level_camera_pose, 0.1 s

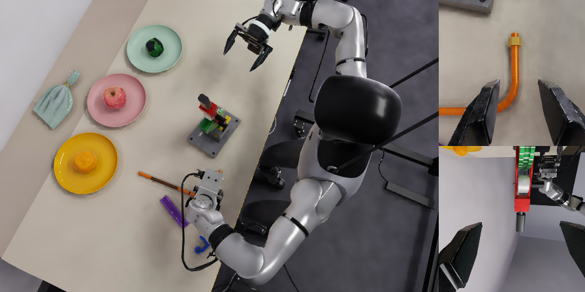R 54 756 477, -56 22 -80, 82 2 -57, 80. L -17 930 158, 21 85 49, 93 -1 -37, 38. Camera 972, 0 96 30, 100 0 0
R514689369444522420582502443080 L496733289521585549593499463038

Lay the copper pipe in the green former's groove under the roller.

R514689369444522420582502443081 L496736290519585549593501463038
